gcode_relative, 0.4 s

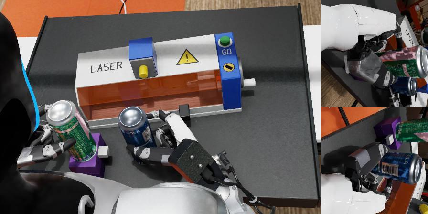R 276 0 75, 13 98 -12, 99 -14 -1, 50, tips 11 70 185, 0 137 184, -11 83 117, -28 85 117, -46 87 119. L 248 102 142, 32 -94 -10, -95 -32 1, 51, tips 6 -67 187, -4 -137 182, -16 -83 118, -33 -83 117, -51 -87 118. Camera -117 -199 740, 55 19 -81, 11 -98 -16

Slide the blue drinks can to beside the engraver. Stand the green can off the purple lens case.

T1 G91 G1 X1.0 Y-49.0 Z12.6 A-0.3 B0.4 C-8.3 S2.2
T2 G91 G1 X23.8 Y35.4 Z11.3 A0.2 B0.4 C8.3 S4.2
